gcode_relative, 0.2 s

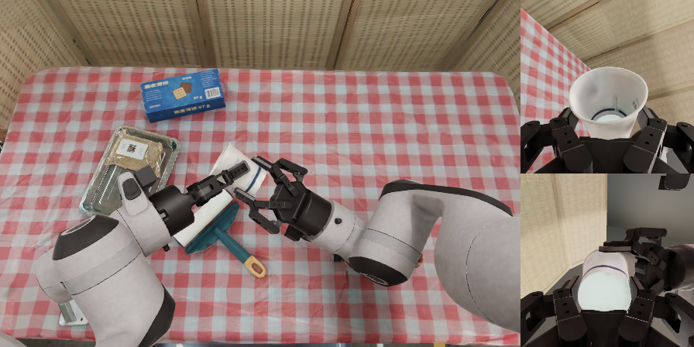R 473 14 248, 34 88 34, -93 37 0, 57. L 479 41 256, 65 -73 -20, -14 -38 92, 68. Camera 253 -19 860, 35 2 -94, 8 -100 1

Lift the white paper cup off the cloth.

T1 G91 G1 X0.0 Y0.0 Z0.0 A0.0 B0.0 C0.0 S57.0
T2 G91 G1 X0.0 Y0.0 Z0.0 A0.0 B0.0 C0.0 S65.0
